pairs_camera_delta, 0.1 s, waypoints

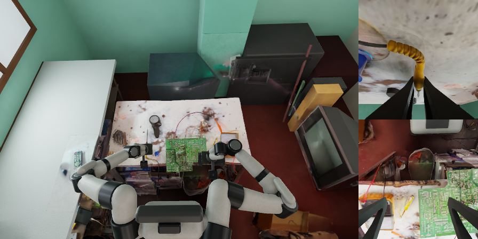R 165 236 1120, 2 52 86, -100 0 2, 89. L -209 186 1326, 1 9 100, -100 4 1, 13. Camera 1239, -3 -53 -85

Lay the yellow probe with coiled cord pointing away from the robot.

L: position x=+2 y=+1 z=+6 rotation rx=+0.6 ry=-0.1 rz=-0.2 grip=-13
